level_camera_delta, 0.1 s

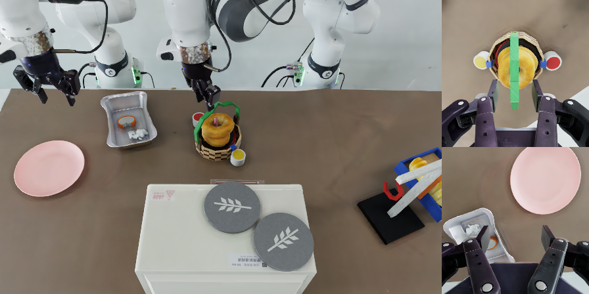R -389 637 607, -1 100 -1, -100 -1 7, 66. L -22 694 667, 14 99 -1, -62 9 78, 45. Camera 887, 2 80 59, 100 -3 0

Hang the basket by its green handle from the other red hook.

R500500500500500500501 L501508499500500500499
